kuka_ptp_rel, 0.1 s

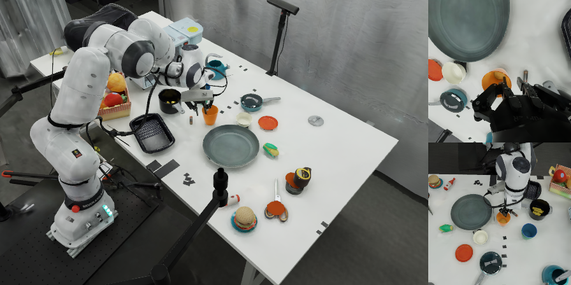R joints -8 37 8 -108 -19 146 -18, 639 -13 68, 4 -10 -99, -55 83 -10, 35. Camera -273 -717 1110, 56 39 -74, 57 -82 0

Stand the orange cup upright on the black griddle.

PTP_REL {A1 -0.01, A2 -0.01, A3 -0.01, A4 -0.05, A5 0.00, A6 0.11, A7 -0.01}
GRIP(0.3)
